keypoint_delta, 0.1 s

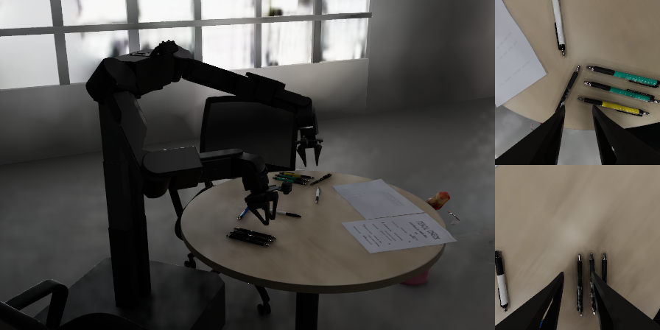R 65 734 1533, 29 94 -16, -45 -1 -89, 41. L 245 728 2015, 12 96 -23, -95 18 25, 41. Camera 797, 0 34 94, 100 0 0

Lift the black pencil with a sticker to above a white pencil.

R500500500502500504498500496 L513498502497502508499498489
